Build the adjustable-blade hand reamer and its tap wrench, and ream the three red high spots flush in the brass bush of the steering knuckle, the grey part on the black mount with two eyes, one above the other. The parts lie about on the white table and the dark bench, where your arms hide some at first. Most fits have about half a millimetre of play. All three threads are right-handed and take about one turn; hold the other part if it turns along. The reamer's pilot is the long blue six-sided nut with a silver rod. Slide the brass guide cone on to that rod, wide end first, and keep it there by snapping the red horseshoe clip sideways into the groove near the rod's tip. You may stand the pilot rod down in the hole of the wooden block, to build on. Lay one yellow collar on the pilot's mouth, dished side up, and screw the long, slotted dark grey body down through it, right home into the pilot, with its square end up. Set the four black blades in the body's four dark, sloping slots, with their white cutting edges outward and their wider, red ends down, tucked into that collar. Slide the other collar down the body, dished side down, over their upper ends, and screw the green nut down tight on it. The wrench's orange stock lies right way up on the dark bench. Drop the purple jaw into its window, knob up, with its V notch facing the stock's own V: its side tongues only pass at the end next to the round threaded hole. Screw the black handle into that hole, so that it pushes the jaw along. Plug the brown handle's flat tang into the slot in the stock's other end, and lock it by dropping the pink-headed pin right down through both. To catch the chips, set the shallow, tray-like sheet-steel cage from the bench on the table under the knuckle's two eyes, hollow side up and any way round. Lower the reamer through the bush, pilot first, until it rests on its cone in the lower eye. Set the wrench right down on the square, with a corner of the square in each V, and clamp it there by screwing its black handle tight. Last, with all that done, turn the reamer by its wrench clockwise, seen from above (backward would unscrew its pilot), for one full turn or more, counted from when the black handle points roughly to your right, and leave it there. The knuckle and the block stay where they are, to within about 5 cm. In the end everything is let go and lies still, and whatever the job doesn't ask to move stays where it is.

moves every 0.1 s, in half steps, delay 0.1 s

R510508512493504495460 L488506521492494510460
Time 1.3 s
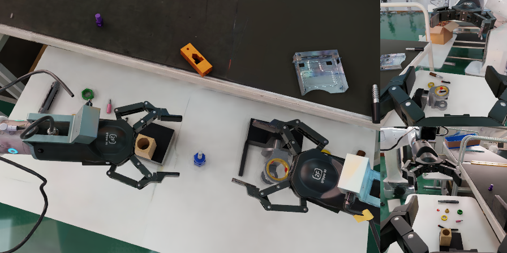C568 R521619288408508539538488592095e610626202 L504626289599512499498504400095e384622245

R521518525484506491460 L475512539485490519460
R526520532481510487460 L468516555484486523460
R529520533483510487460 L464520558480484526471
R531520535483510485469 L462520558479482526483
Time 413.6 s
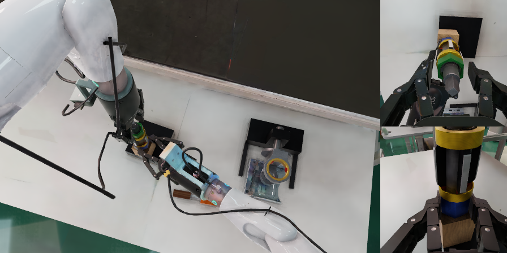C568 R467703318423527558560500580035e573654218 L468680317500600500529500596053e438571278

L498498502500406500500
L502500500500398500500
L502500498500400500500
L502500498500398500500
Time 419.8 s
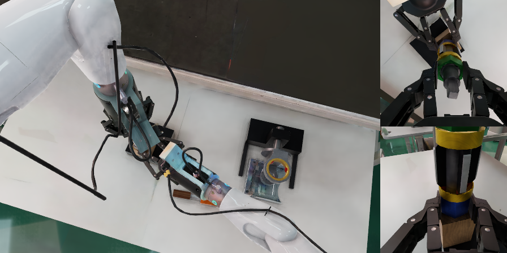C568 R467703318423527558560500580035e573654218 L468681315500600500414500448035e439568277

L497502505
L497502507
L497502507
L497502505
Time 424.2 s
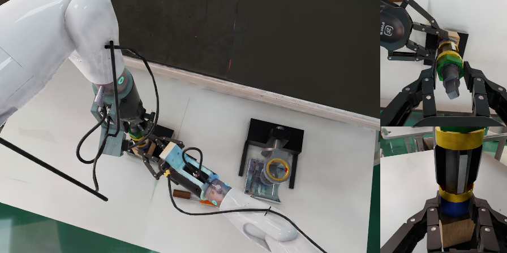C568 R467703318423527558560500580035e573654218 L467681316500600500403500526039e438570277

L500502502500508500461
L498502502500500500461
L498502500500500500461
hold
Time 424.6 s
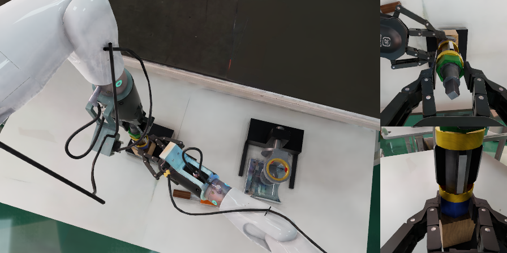C568 R467703318423527558560500580035e573654218 L467682316501600501407500537039e437570277

hold
hold
R500500500500500500516
R500500500500500500516
R500500500500500500514
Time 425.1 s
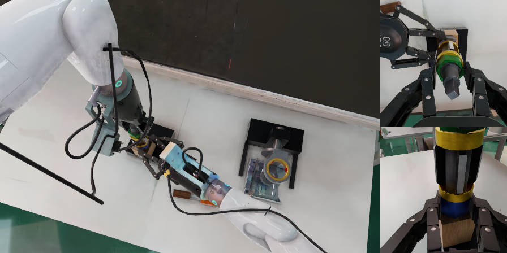C568 R467703318423527558560500580041e573654218 L467682316501600501407500537039e437570277

hold
hold
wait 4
L500500502500522500490
L500500502500544500490
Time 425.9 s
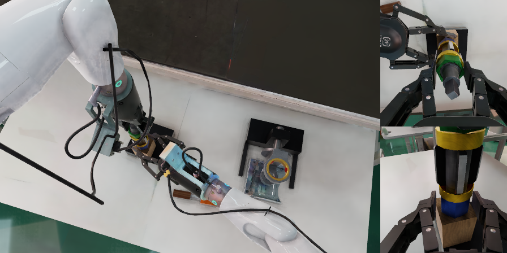C568 R467703318423527558560500580050e573654218 L467682316501600501408500540039e437570277

L500502502500548500490
L500502500500548500490
L500502500500526500490
L498502500
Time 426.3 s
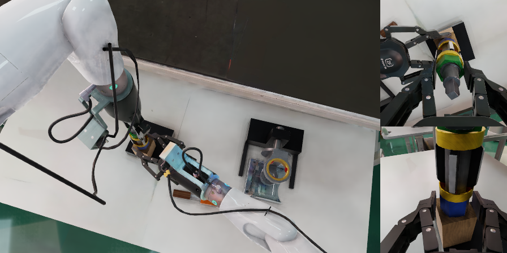C568 R467703318423527558560500580050e573654218 L467682316501600501427500568039e437570278

L498500500
L500500500
R504500497 L500502500500500500515
R509498494 L498502500500500500515
R511498492 L498496500500500500513
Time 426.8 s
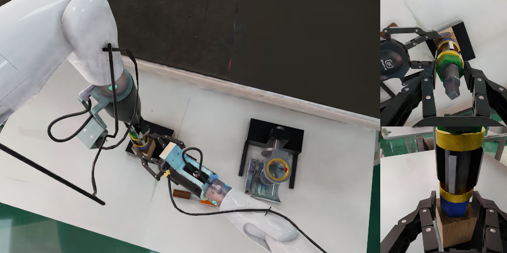C568 R467703318423527558560500580050e574653218 L467682316501600501428500569045e437570278

R513498492 L500488502500500500505
R513500492 L500470502
R513500493 L502454502502500500500
R513498492 L498446498504498499500e497454484
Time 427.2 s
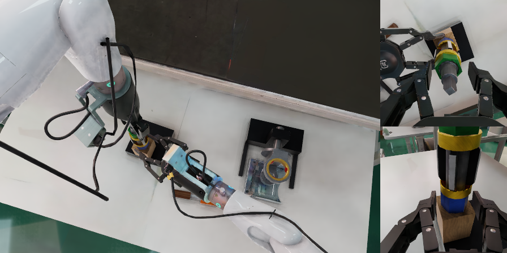C568 R469702316423527558560500580050e576653216 L466678317500600501428500569054e437569277

R515496491 L495448495e494452481
R517498491 L488450492502496498500
R519496490498498500500 L484452489500494498500
R518494488 L484470481494486491500
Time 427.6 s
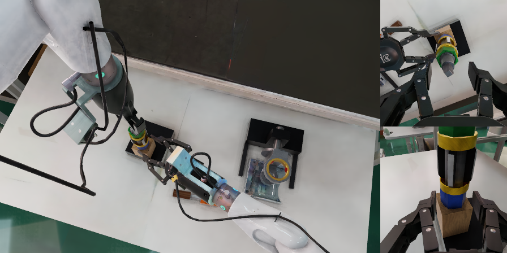C568 R472701315423527557560500580050e579652215 L465668315501600502426499568054e435561274

R519492492 L489488476491480483500
R517490491500498502500 L489500474488476478500
R519490490 L495504472486476478500
R523486494500496500500 L494508469483474477500e443508488
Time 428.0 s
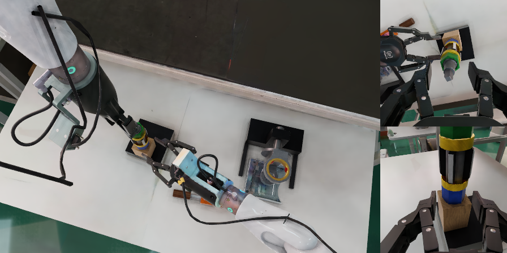C568 R475699312422527556558500581050e583650214 L463666311513599496418513556054e425561272

R523484494500494500500 L496508468485472476500e438506483
R524480498500494500500 L493506475485472476500
R524484496498494500500 L495504474485476476500
R524482496498494500500 L492508471484474479491
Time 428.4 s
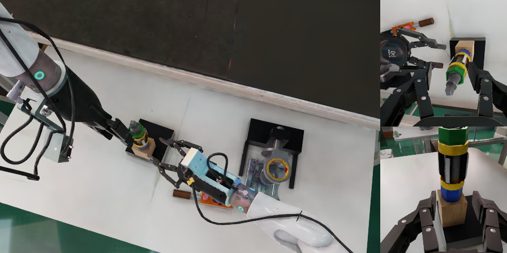C568 R479696311419527553555501584050e587647215 L462668304531595490413532538054e412565270

R524480498500494500500 L494508471483472477491
R524478498500494500500 L494508471483474477494
R526478497498494500500 L495506472481472477500e448526475
R526478497498492498500 L497504472481474477500e452524474
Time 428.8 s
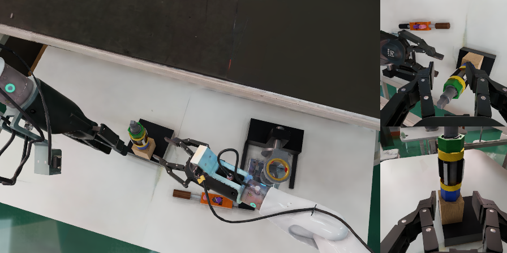C568 R483691310417527549551502586050e591643217 L462669298548587486415550516046e400572265

R526476499498492498500 L494506477484474479500
R524474499498492498500 L496508476484474479500
R524476498498492498500 L497508474482474479500
R514476501500492498494 L512506479481474477500
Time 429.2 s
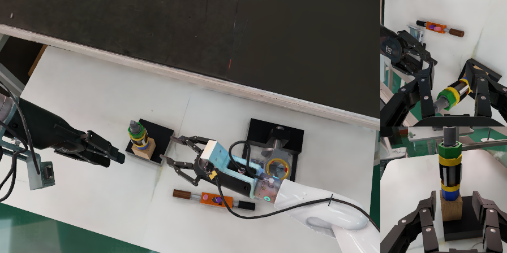C568 R488687309414528543545503589050e594637221 L461671292563576486423563494046e390579260

R505476503499492496494 L526504485483474473500
R497476505499492496500 L533504490483476473500
R495474507501492496500 L533504494483478475500
R493476505501492496500 L538504495483480475500
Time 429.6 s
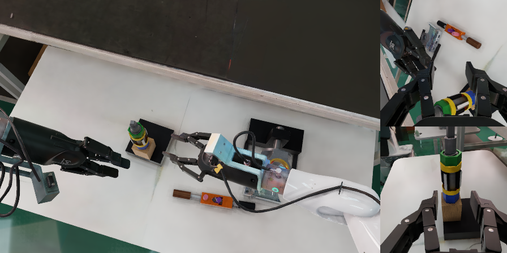C568 R489682309413531538541503591045e595632225 L467672288578561489438574472046e384588254

R491476506499492496500 L538506495483478475500
R489476506499492494500 L536506495481478475500
R485474509501492494500 L533504494481480477500
R481472510501492494500 L536504495481480475500
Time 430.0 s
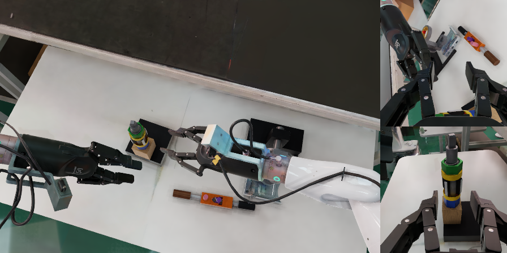C568 R487678310412534533536503593045e595626231 L475673287589545495458578454046e381597251

R478474510501492494500 L538504495479480473500
R478472510501492494500 L535506493477480476500
R478474510501492494500 L538504495477480476500
R479476510501492496500 L535504493477480476500
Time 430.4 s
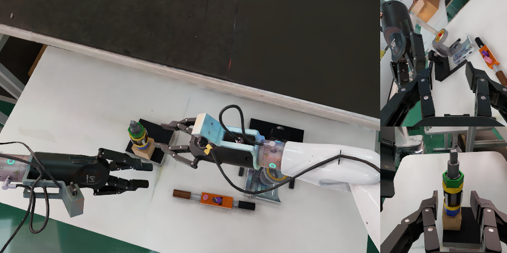C568 R483673312412538528531502595045e592620237 L483673285596528503479576438046e381607249

R479478508501492496500 L535504493477482476500
R484484503501494496500 L534504496477484478500
R488488502 L531502494478486480500
R494494501 L522500496485490485500
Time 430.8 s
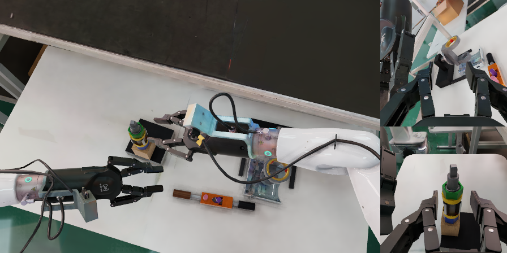C568 R480669314412540525527500596045e589616242 L490674284598514512499566425046e383617246

R494496501500498498500 L520500496487492486500
R494496501 L518500499490492488500
R494494501 L516500497490492490500
R496496501500498498500 L514498499490492490500
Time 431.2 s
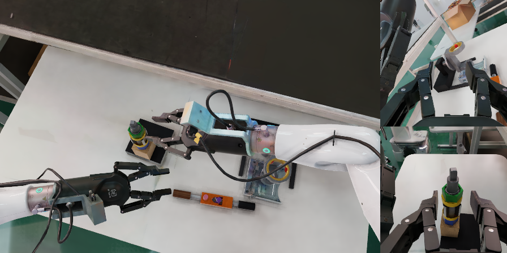C568 R479668314412541524526500596045e588615243 L494675283598506517510558419046e385623245

R496498501 L510500500493496493500
R496494501 L510500498493496493500
R494494501500498498500 L510498500492494491500e501522482
R494494501 L510500498493496493500e501518484
